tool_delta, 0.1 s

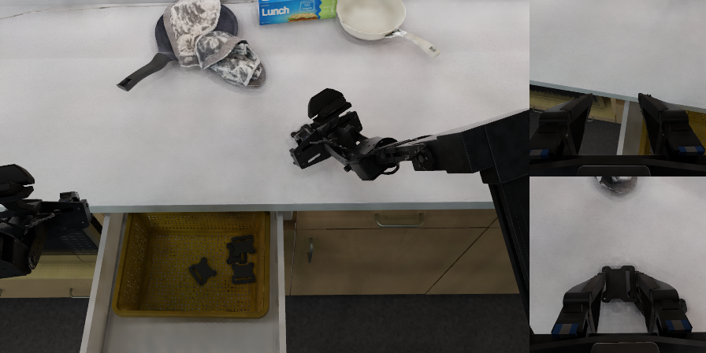R 69 819 581, -40 60 69, 83 -10 56, 39. L -378 732 379, -13 62 78, 98 0 17, 58. Camera 845, -2 87 50, 100 2 0

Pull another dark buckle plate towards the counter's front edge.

R501459496501501502490 L500500500500500500501
